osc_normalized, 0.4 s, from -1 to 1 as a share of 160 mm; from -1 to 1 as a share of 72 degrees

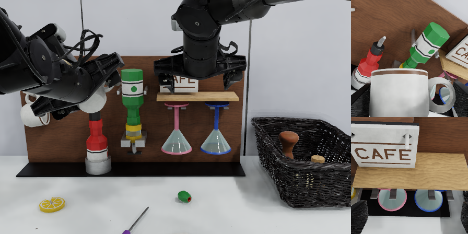R 514 -31 219, 76 -6 -64, -3 -100 6, 99. L 446 160 221, 92 -21 -33, 0 -85 52, 79. Camera -185 29 355, 96 -2 -28, -2 -100 0

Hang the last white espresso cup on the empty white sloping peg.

[0.136, 0.153, 0.073, 0.034, -0.091, 0.005, -1.00, 0.172, 0.266, -0.037, -0.189, -0.031, 0.205, -0.35]
